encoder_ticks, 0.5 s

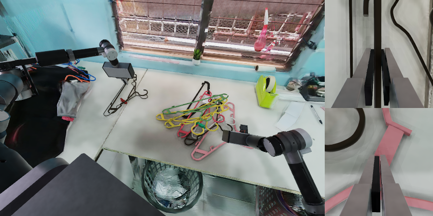R joints 144 -91 -133 -84 19 86 28, 656 -13 22, 62 23 -75, 35 -94 0, 0. L joints -136 -28 145 -89 -59 68 -47, 685 671 34, 34 8 -94, 36 -93 6, 6. Torso joints 354. Base. Head 33 44. Camera 130 44 596, 61 39 -69, 54 -84 1
3684,1014,536,1091,2263,3031,2362,0,499,1735,3703,1031,1378,2816,1516,6,354,0,0,2048,2422,2548

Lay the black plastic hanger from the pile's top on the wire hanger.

3684,1014,536,1091,2263,3031,2362,0,506,1723,3703,1052,1385,2802,1523,0,354,0,0,2048,2421,2547
